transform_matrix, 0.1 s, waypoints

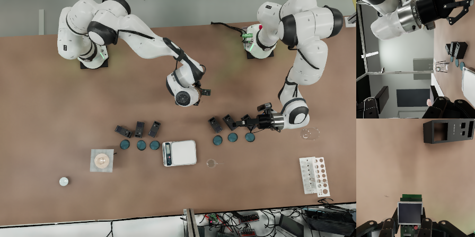R 284 112 109, -26 32 -91, -95 8 30, 35. L 498 259 288, 3 -100 0, 0 0 -100, 68. Camera 584 -39 1525, -11 1 -99, 7 100 0
right matrix: -0.173 -0.949 -0.263 0.284 -0.945 0.085 0.317 0.112 -0.279 0.303 -0.911 0.109; gripper: 0.035
left matrix: -1.000 0.005 0.026 0.498 -0.026 0.001 -1.000 0.259 -0.005 -1.000 -0.001 0.288; gripper: 0.068

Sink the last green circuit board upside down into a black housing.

right matrix: -0.333 -0.868 -0.368 0.303 -0.873 0.136 0.469 0.094 -0.357 0.477 -0.803 0.125; gripper: 0.000
left matrix: -1.000 0.009 0.024 0.497 -0.024 0.006 -1.000 0.259 -0.009 -1.000 -0.006 0.288
